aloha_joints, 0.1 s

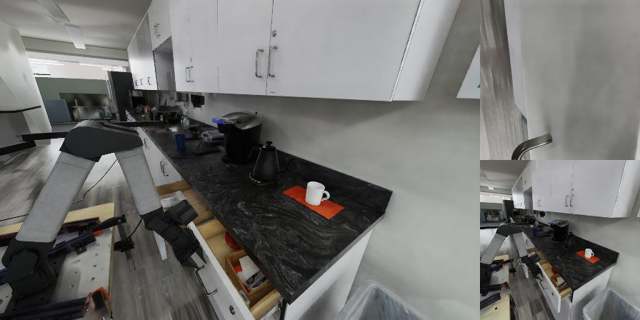R joints 0 123 41 20 1 -90, 369 -46 115, 46 -1 -89, 89 1 46, 25. Camera 230 -480 664, 51 78 -36, 84 -54 3
[0.001, 2.147, 0.711, 0.346, 0.013, -1.576, 0.34]

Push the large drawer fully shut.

[0.020, 2.238, 0.803, 0.569, 0.001, -1.577, 0.36]
